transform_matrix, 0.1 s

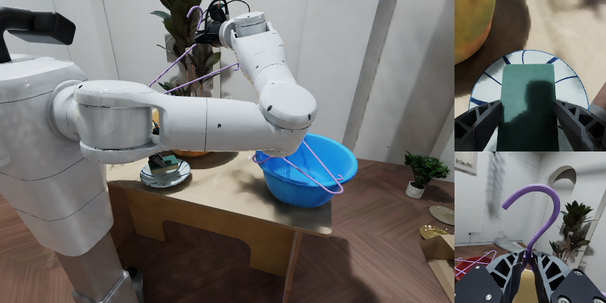R 525 -80 537, 49 87 -7, 87 -47 16, 14. L 395 47 79, 34 -32 -88, -69 -72 0, 58. Camera -286 -516 637, 79 33 -51, 38 -92 0
right matrix: -0.110 0.867 0.485 0.525 0.138 -0.470 0.872 -0.080 0.984 0.163 -0.067 0.537; gripper: 0.014
left matrix: 0.638 -0.692 0.336 0.395 -0.612 -0.722 -0.324 0.047 0.467 0.001 -0.884 0.079; gripper: 0.058

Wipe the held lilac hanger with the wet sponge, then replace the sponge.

right matrix: -0.224 0.859 0.460 0.508 0.150 -0.436 0.887 -0.095 0.963 0.268 -0.031 0.545; gripper: 0.000
left matrix: 0.644 -0.678 0.355 0.394 -0.593 -0.735 -0.330 0.044 0.484 0.002 -0.875 0.117; gripper: 0.017
